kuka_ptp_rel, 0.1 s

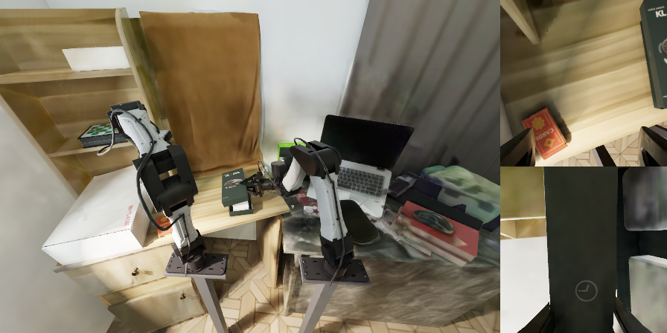R joints 27 120 48 54 -55 75, 336 94 81, 12 98 -18, -3 -18 -98, 31. L joints 42 77 90 -86 21 35, 226 356 275, 44 -8 -89, 5 -99 11, 69. Camera -323 7 652, 82 7 -57, 6 -100 -3

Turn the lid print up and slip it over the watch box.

R: PTP_REL {A1 -0.03, A2 0.27, A3 -0.07, A4 0.17, A5 -0.01, A6 -0.02}
R: GRIP(21.1)
L: GRIP(69.9)
